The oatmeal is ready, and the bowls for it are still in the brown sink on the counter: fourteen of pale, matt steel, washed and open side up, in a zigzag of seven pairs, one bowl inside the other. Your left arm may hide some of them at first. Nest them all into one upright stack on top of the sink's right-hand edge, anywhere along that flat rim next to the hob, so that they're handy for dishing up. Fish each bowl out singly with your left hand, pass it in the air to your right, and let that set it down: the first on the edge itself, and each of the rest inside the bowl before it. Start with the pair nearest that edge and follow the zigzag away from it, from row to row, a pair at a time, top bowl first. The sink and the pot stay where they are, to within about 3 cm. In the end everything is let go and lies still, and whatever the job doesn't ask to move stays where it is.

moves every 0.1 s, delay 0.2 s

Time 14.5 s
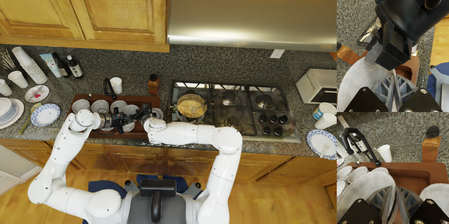C556 R460726408459550576591528531004e564668331 L456728391562565544531531410002e378710292

R500503499
R500503499 L499500499500500500524
R500502499 L499499499500500500524
L497492497499500500517
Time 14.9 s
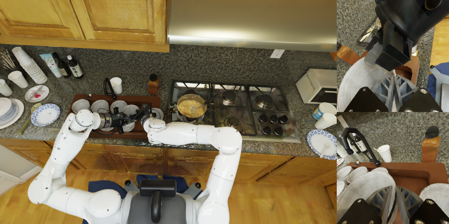C556 R460726408459551576591528531004e564668331 L456728391562565544531531410008e378710292

L495484495
R506500502 L487476494501496498500
R513500504500500501497 L481472492503492496500
R528501510 L478490493504486494500
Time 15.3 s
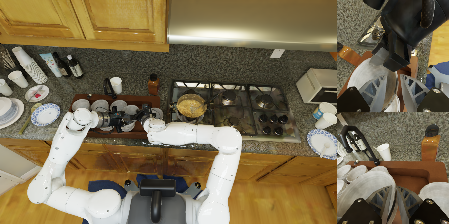C556 R460727408459551576591528531004e565668330 L455723389562564544532531410023e377707290

R538502513499500502497 L480509495505483492500
R547503516 L483527497502481495500
R552502518500501502497 L485535499499479496500
R549503516500501502497 L495536502497479498500
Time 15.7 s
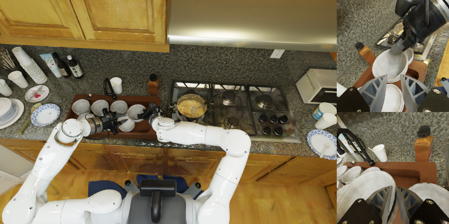C556 R474728412457551575590530531004e576670327 L445719389556552565557533425023e375692269

R545503515499501502497 L499534506496479500500
R532502510 L507533508496481501500
R524499509 L509534510495481501500
R511498505 L513533512494482502500
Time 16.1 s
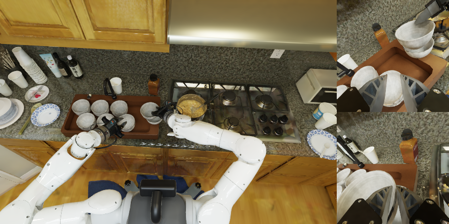C556 R491730417457551574590532530004e587673321 L442732393532554578579530447023e376692268

R505498503 L514531514494482503500
R501498501 L515529515494482502500
R501498501 L515531515494482503500e532550572
R500498501 L513527513494486503500e528528558
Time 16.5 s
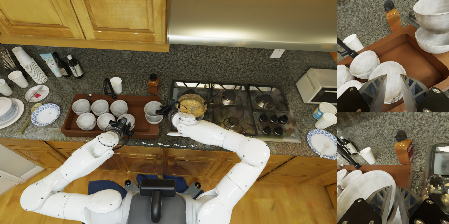C556 R494730418457551575590532530004e590674319 L445744398509560579590529467023e378710289

R500498501 L512521508495490503500e522511542
L506510504498496502500
L501504501
L499502500
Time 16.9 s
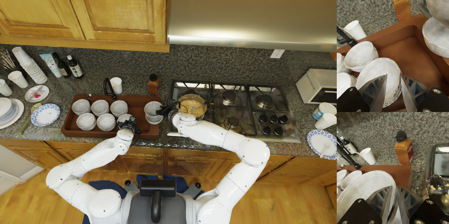C556 R494730418457551575590532530004e590674319 L448751402496564576593531479023e386720305

hold
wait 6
R500507500 L501504502
R500513500500500501497 L501507503
R499523499500500501497 L503512503
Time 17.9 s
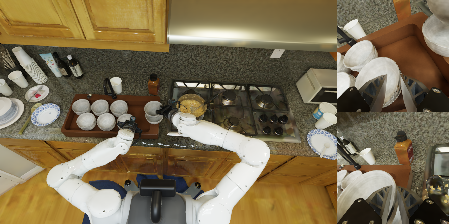C556 R494729418457550575590532530004e590674319 L448751402495564576593531479023e386720306

R499528498 L504514504e499491502
R498528497499500501497 L504516504e498488503
R498524497 L500513505
R498517497 L501510503
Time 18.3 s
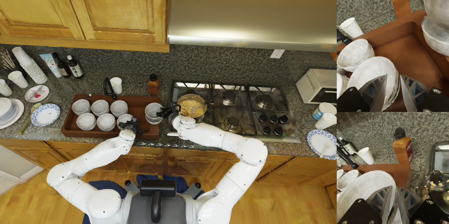C556 R494738419456548576589534530004e590677321 L449757404496564576593531479023e386719306

R498512497 L502506502
R498506498500499500523 L502503501499500500477e499494502
R498504498500499500523 L502501500499500500477e499493502
R499503498499500500516 L501499500500500500488
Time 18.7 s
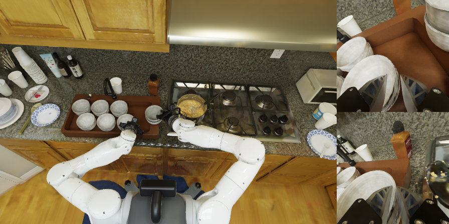C556 R494742419456548576589534530010e589679322 L449760405495565576593531479012e386718307

R500503498 L500500500
R500503498
R500503499
R500502499
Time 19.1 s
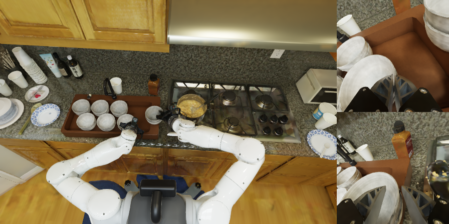C556 R494742419456548576589534530026e589679322 L449759405495565576593531479002e386717308

R500498497 L500491500
R502494496 L500481500
R503486493 L501464500503503499498
R505482492 L503453499505507499498
R499475491 L505458496507513497498e481476471
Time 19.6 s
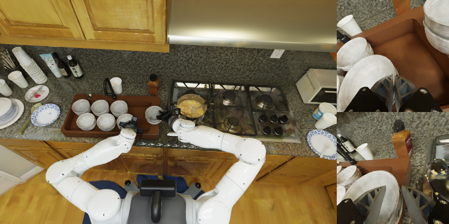C556 R494741417456549575589534530026e590678321 L450753404497566575593530477002e384714305

R495472490 L508468492509518496498e476476453
R484469490501499499500 L505478488509519497498
R477469492 L506482487508520497498
R469471491501498499500 L503483487504520499498
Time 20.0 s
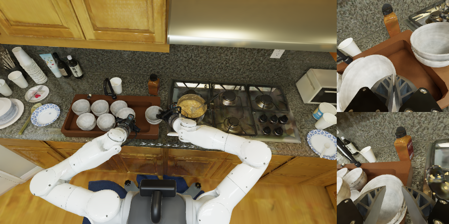C556 R493731413457550575590534529026e590674319 L453739402520556581586529459002e378706292

R468474491500499499500 L503484487502521500498
R466479490e475482508 L500480492501520502498
R464481490 L498481492499520504498
R466484490 L499478494498520504498
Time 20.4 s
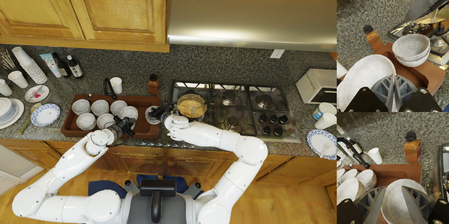C556 R480722409457551574590533530026e583668321 L456733395545554571568531434002e374701279

R467485491 L499478495497520505498
R471488492 L500478497498518505498
R476490493 L499479498498516505498
R483492496 L500484499498511503498
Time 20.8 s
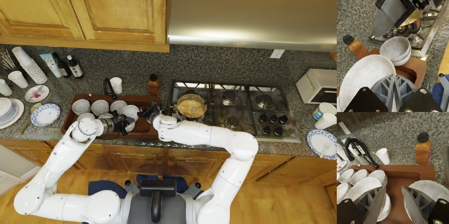C556 R468717405457551575590532530026e574664324 L456727391559561553543531415002e375701284

R488493497 L500487502499506502498
R494496499 L500494502500503501498
R498497500 L501497502
R500498501
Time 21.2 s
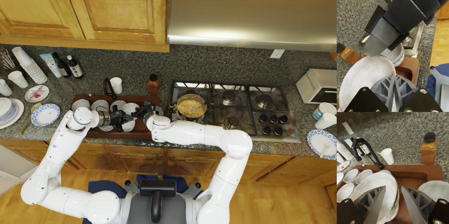C556 R463715404456550574590532531026e569662325 L456722391562565544532531410002e377702291

R500498501
R500498501
R500498501
hold
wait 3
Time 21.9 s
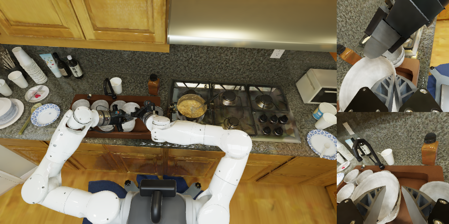C556 R463714404456550575590532530026e568662326 L456722391562564544531531410002e377702291

R497503504502500498500
R494506508503500497500
R495514509502500498500
R497520509
R499518506
R499513503
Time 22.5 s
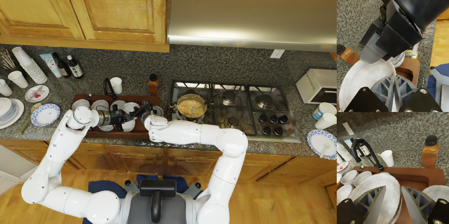C556 R461718407458549576590530531026e566663327 L456722391562564544531531410002e377702291

R499506502500500499474
R500504501500500499474
R500502500500500499487
R498501499
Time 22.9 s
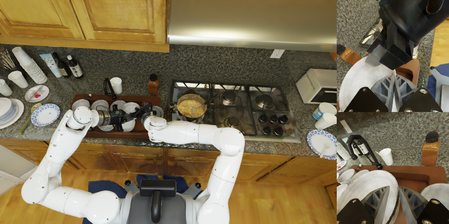C556 R461721409459549577591529530004e565664329 L456722391562564544532531410002e377702291

R498501499
R499501498
R499501498 L500499499500500500524
R499501499 L499499498500500500524
L495491496500500500518
L491482494
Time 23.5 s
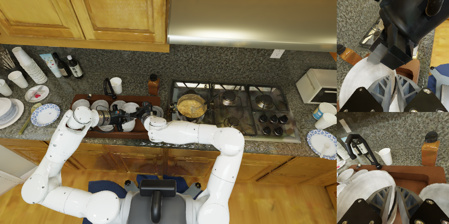C556 R460721408458549576591529531004e565664329 L457722391563564544531531410021e377701291

R507501503 L482477493502496496500
R514501505 L476476491504493491500
R528502509499500501497 L477494495505488491500
R537503512 L482511499504483491500
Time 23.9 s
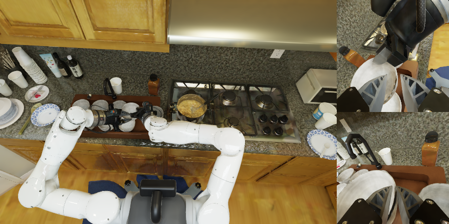C556 R463722409458549576591528531004e568665328 L451714387565559548537531412023e376700283

R548504516499501502497 L490530502499481496500
R551504516 L495539506496479500500
R550504516498502502497 L503542508495479502500
R545503514 L504542509494479504500
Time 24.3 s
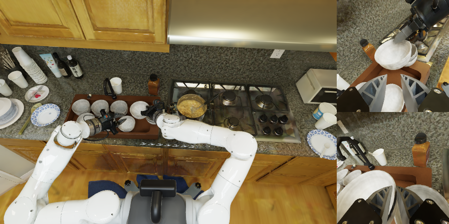C556 R479723414456549575590531532004e579668323 L445721391553552567563529428023e374698270

R532502511 L507542509494480504500
R523501508 L508541510494481504500
R511500504 L508542510493481505500
R505499503 L508541511493480505500
